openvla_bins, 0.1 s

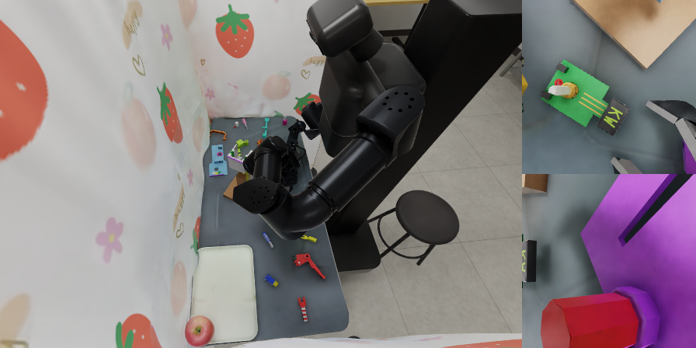R 105 12 1085, -19 96 20, 97 21 -13, 60. L 85 67 958, 0 56 83, 96 -22 15, 28. Camera 956, 0 -56 -83

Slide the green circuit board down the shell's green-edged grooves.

128 131 127 127 130 127 142 128 128 128 128 128 127 0
